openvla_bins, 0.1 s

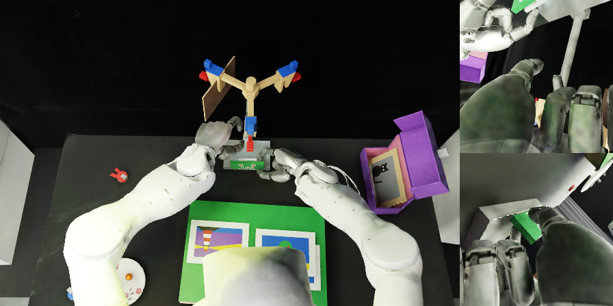R 93 44 1305, -71 29 64, -12 85 -52, 24, tips -46 -81 197, -42 -110 196, -22 -77 99, -1 -79 92, 17 -86 81. L 31 -51 1220, 54 4 84, -19 -97 16, 26, tips -45 81 195, -43 114 196, -20 76 100, 0 78 94, 19 84 83. Camera 1232, -1 -45 -90

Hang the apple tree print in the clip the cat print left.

137 124 122 128 128 128 72 128 128 128 128 128 128 128 128 128 128 128 128 128 128 128 128 128 128 128 128 128 76 128 128 128 128 128 128 128 128 128 128 128 128 128 128 128
